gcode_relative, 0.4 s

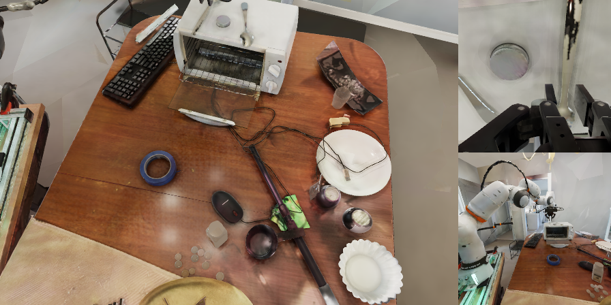R 698 435 265, 13 24 -96, -89 46 -1, 24. Camera 711 -364 836, 3 45 -89, 100 -7 0

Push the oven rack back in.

G91 G1 X-12.2 Y-50.6 Z0.8 A4.5 B-2.3 C0.4 S17.5
